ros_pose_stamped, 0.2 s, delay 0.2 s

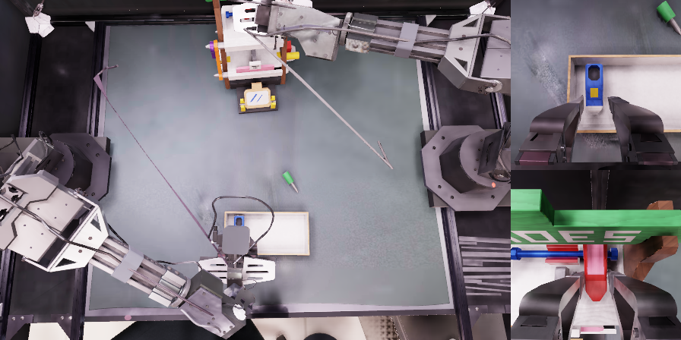R 304 -7 169, 61 5 -79, 8 -100 0, 22. L -159 65 43, 58 -2 -82, -3 -100 0, 27. Camera -160 30 802, 21 0 -98, -2 -100 0
right_pose: {position: {x: 0.3040, y: -0.0072, z: 0.1691}, orientation: {x: -0.946, y: -0.037, z: -0.321, w: 0.014}}
right_gripper: {position: 0.0215}
left_pose: {position: {x: -0.1593, y: 0.0651, z: 0.0429}, orientation: {x: 0.953, y: -0.015, z: 0.302, w: 0.007}}
left_gripper: {position: 0.0266}

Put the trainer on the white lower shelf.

right_gripper: {position: 0.0000}
left_pose: {position: {x: -0.1585, y: 0.0665, z: 0.0265}, orientation: {x: 0.952, y: -0.018, z: 0.305, w: 0.006}}
left_gripper: {position: 0.0274}
